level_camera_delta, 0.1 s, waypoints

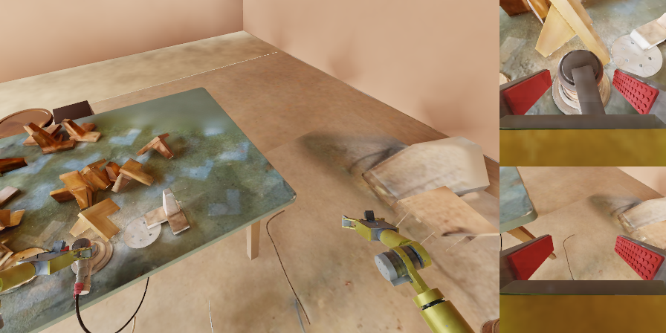R 412 809 493, 0 69 72, 100 0 0, 83. L -608 827 378, -3 77 64, 100 0 4, 83. Base. Camera 915, 0 73 69, 100 0 0

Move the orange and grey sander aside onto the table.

R500500500500500500500 L500506506501500500500 B500500500
